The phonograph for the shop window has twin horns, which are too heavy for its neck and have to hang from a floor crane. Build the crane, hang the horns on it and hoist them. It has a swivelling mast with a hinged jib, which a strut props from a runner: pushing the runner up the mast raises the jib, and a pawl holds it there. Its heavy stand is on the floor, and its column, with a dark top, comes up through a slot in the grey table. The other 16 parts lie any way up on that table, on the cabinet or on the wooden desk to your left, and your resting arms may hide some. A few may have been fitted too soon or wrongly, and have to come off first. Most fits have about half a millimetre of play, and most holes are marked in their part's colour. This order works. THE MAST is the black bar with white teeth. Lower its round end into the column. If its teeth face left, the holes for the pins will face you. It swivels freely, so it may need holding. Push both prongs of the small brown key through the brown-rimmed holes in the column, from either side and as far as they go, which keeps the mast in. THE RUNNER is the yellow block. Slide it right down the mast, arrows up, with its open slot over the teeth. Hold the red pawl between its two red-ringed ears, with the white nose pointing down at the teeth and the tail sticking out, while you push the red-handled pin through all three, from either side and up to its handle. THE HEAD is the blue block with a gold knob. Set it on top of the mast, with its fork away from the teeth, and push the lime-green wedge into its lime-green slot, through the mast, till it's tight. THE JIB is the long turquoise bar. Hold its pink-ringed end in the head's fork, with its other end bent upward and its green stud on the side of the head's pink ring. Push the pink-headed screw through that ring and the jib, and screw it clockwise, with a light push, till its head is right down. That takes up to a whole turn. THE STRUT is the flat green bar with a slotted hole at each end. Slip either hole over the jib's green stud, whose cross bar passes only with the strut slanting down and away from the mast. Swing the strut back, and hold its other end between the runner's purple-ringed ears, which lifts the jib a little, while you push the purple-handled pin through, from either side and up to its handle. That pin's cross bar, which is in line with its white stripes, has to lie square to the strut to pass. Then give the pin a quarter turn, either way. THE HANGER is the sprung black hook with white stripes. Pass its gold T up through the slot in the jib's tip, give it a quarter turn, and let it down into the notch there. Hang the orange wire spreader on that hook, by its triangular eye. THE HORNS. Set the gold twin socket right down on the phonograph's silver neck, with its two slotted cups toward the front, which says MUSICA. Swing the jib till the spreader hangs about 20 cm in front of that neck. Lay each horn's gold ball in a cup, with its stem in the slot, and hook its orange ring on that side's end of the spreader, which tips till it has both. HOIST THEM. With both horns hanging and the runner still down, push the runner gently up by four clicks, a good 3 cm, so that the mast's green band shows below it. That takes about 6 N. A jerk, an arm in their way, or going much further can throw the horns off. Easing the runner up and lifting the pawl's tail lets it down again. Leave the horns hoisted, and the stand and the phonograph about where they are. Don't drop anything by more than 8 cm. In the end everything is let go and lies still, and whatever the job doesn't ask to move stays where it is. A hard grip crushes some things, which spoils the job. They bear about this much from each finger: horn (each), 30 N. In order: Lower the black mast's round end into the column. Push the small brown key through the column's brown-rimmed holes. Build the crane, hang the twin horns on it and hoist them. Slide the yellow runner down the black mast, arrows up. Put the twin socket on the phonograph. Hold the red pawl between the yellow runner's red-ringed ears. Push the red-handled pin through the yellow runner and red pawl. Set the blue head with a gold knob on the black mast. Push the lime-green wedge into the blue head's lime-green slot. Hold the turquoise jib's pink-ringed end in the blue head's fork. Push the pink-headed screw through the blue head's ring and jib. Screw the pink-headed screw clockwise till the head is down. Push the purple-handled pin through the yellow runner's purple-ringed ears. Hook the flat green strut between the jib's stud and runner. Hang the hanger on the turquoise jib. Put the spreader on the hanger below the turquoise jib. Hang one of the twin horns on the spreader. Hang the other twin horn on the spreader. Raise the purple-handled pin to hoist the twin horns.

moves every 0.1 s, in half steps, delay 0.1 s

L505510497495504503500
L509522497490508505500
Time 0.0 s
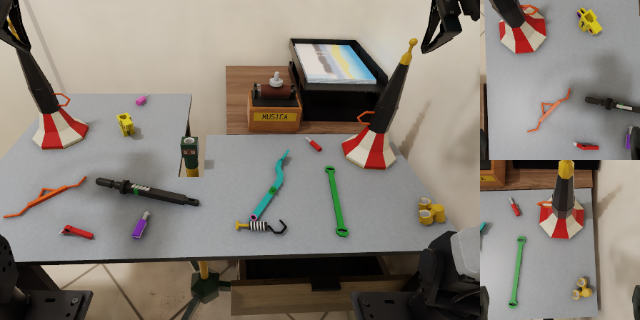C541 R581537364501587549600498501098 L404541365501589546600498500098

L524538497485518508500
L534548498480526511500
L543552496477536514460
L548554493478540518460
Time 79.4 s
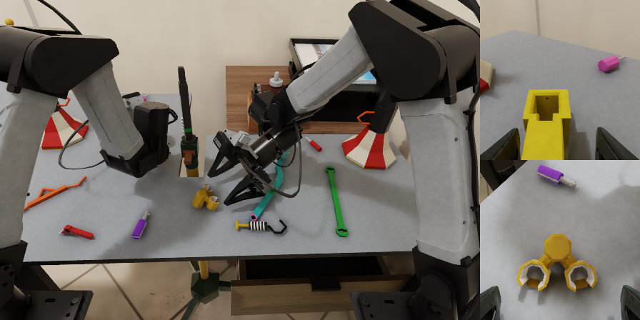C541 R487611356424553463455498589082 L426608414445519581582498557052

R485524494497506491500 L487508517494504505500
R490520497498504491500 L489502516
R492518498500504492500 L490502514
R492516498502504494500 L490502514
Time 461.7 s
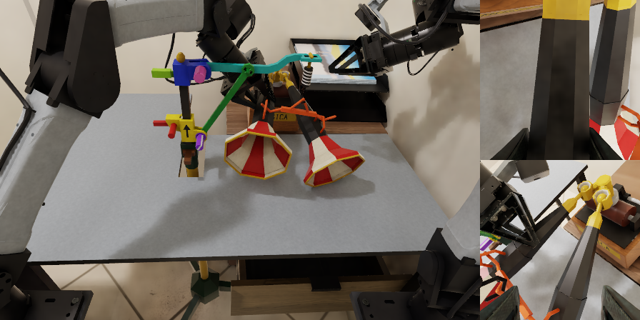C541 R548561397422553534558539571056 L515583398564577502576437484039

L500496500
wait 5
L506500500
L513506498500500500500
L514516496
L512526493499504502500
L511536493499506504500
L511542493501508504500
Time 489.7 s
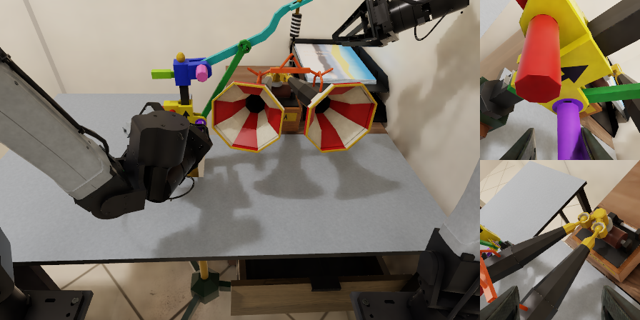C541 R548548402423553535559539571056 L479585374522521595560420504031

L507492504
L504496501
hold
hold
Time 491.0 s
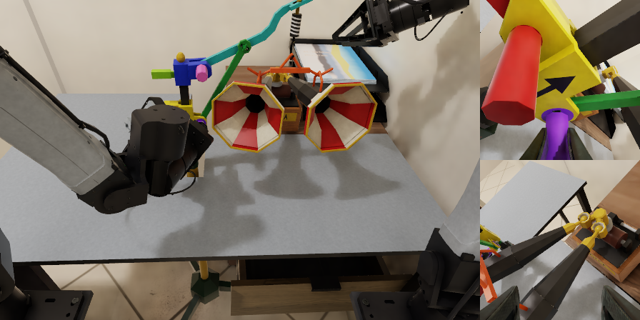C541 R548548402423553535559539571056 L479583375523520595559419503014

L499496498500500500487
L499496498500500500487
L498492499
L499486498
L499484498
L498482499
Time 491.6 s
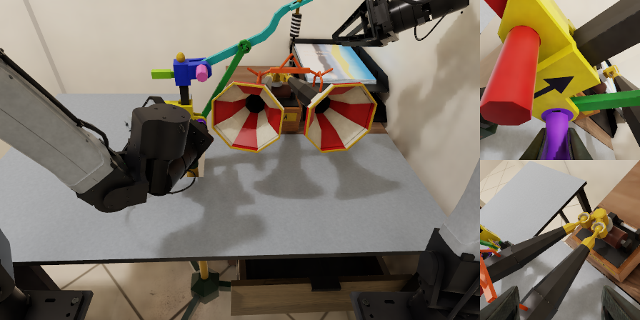C541 R548548402423553535559539571056 L479583375523522595560420503014

L500482500
L500480500
L500482500
L502484501
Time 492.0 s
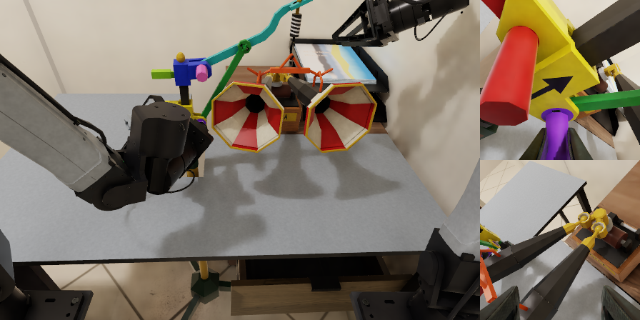C541 R548548402423553535559539571056 L479583375524522595561421504014

L502484501
L502484501
L502484501
L502484501
L502486501
L502486501
L502486501
L502486501
L500486500
L500488500
L500490500
L500490500
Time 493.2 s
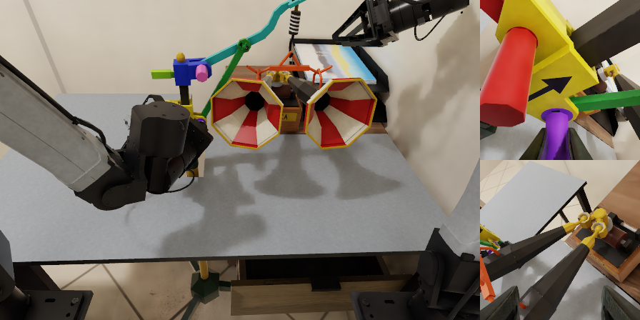C541 R548548402423553535559539571056 L479583375524522595561421503014

L500492500
L499492502
L499492502
L499494502
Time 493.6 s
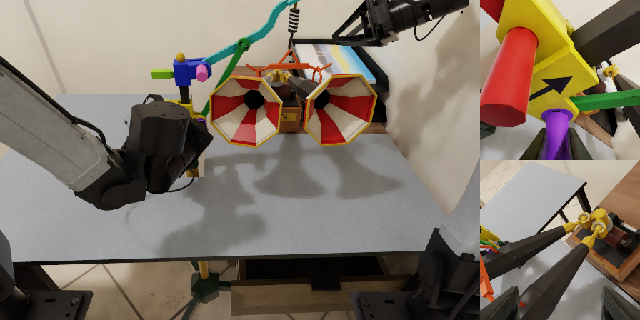C541 R548548402423553535559539571056 L479582375524522595560420503014

L500494500
hold
hold
hold
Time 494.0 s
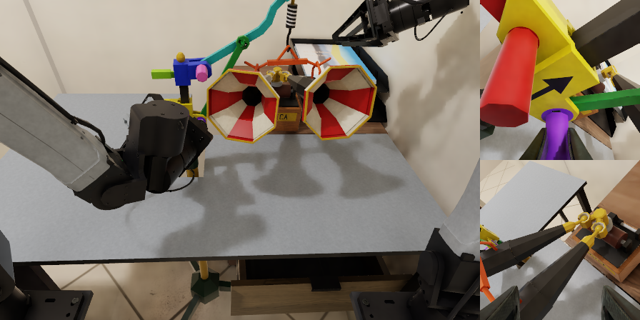C541 R548548402423553535559539571056 L479582375524521595560420503014

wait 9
L497512497498500501490
L493524494496502505490
L492532493496504507490
L490540491493504508490
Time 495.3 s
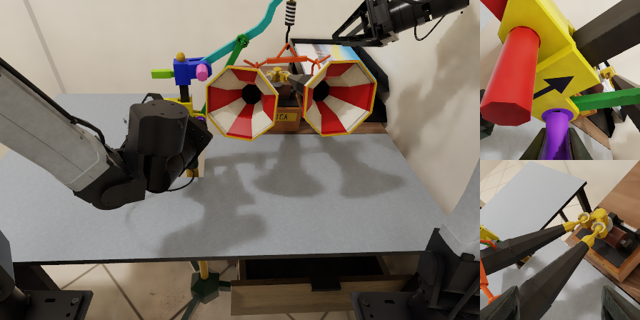C541 R548548402423553535559539571056 L479581375524520595559419502014

L493544489493506510490
L493546489493508510490
L493548489492508512490
L494550492492508512490
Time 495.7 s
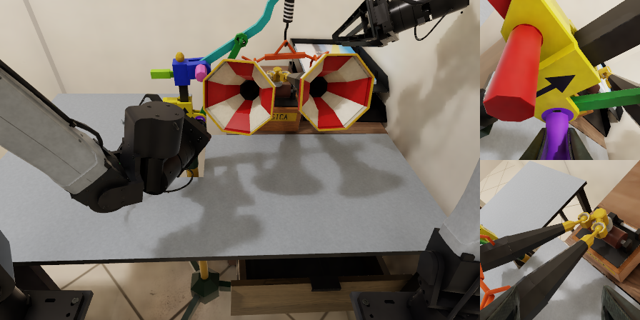C541 R548548402423553535559539571056 L479581374526519595558418501014

L497534495493506508490
L502520501496504507490
L502520501496504507490
L502520501496504507490
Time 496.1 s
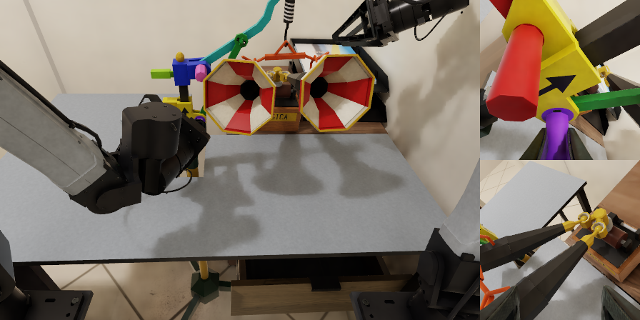C541 R548548402423553535559539571056 L479581374527519595557418500014

L502520501496504507490
L502520501496504507490
L502520501496504507490
L502520499496504507490
L502520499496502507490
L502518499496502505490
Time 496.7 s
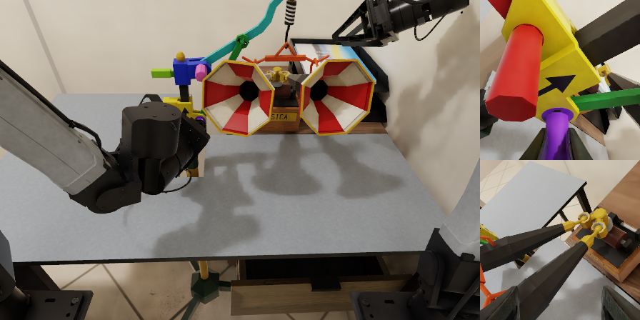C541 R548548402423553535559539571056 L479582374527519594558419500014

L502516499
L502512499
L501506498
L501506498
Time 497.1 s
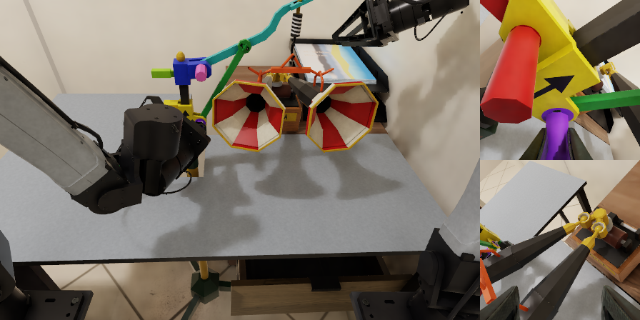C541 R548548402423553535559539571056 L479583375527520594559420500014

L501504498
L501504498
L500504500
L500504500
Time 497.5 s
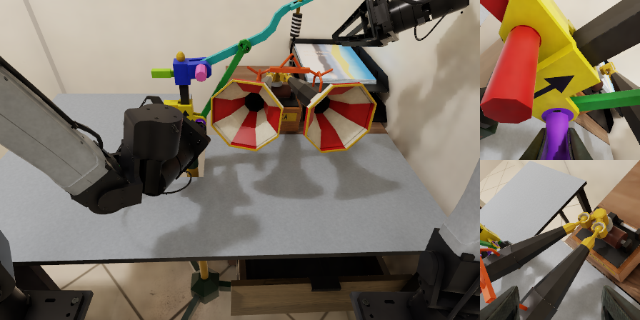C541 R548548402423553535559539571056 L479583375527520594560420500015

L500504500
L500504500
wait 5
L500500500
L500500500500500500515
L500500500500500500515
L500500500500500500512
L496504499
L496504499
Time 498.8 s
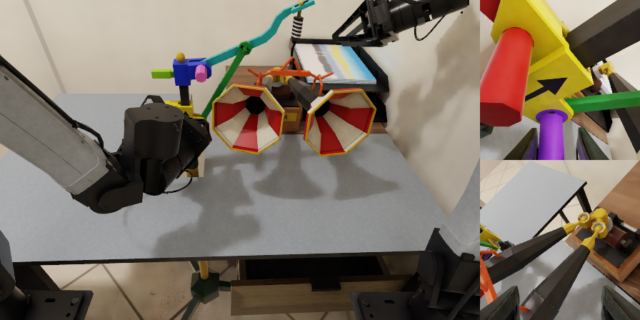C541 R548548402423553535559539571056 L480582375527520594559419500028

L496504499
L496504499
L496504499
L497498491
L498492485501500498500
L493488475501498498500
L486488469
L481488453
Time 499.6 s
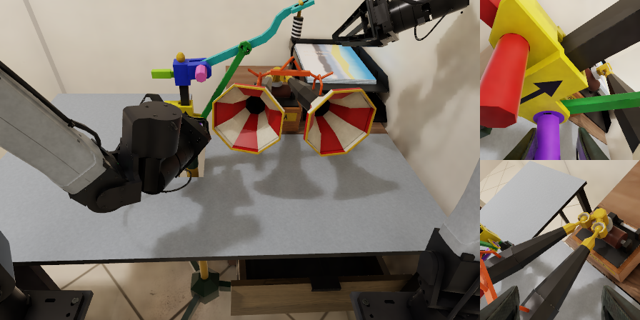C541 R548548402423553535559539571056 L479581373527520594559419500028

L476488447
L476488449
L480494463501496496500
L481502467
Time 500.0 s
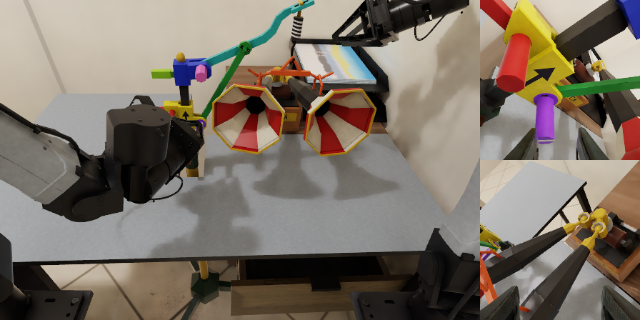C541 R548548402423553535559539571056 L477578367528518594558419498028

L480506469498496501500
L480504469
L481502473
L483504474
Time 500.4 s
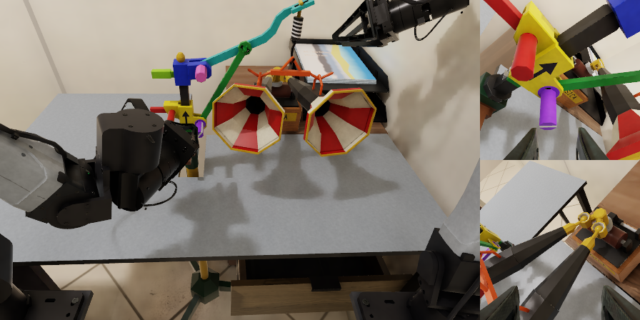C541 R548548402423553535559539571056 L475578363528519594558419499028

L483508474497498503500
L483506474
L485506479
L490508485
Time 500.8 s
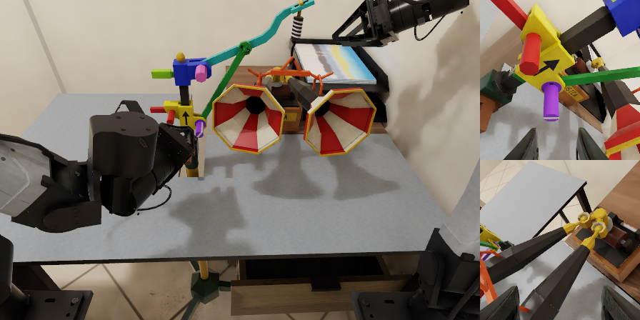C541 R548548402423553535559539571056 L474577361528519594559419499028

L491510489
L490510491
L490510491
L490510491
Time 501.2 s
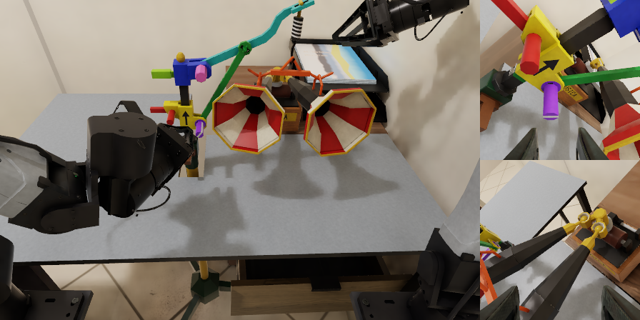C541 R548548402423553535559539571056 L473578360528520594559419500028

L494508492
L495504494
L497502497
hold
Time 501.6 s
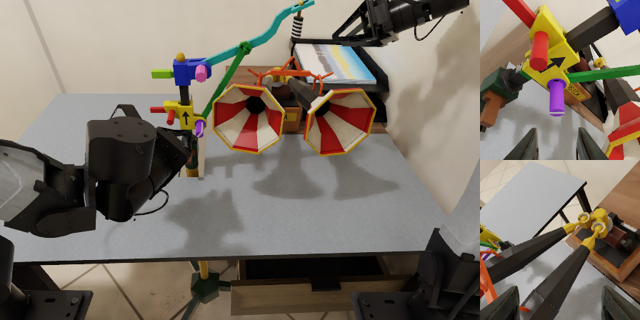C541 R548548402423553535559539571056 L473578359527520594559419500028

hold
hold
hold
hold
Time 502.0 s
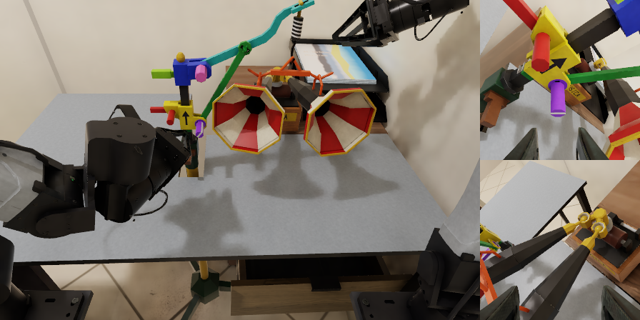C541 R548548402423553535559539571056 L472578359527520594559419500028

hold
hold
hold
hold
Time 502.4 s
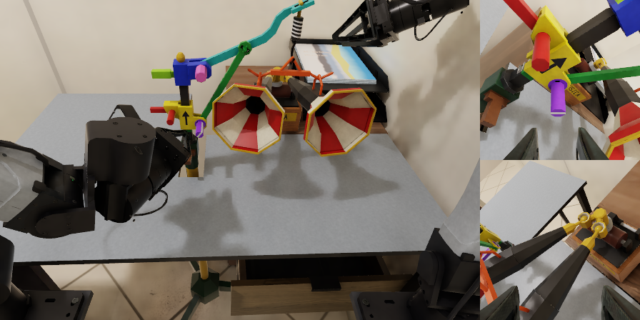C541 R548548402423553535559539571056 L472578359527520594559419500028

hold
hold
hold
hold
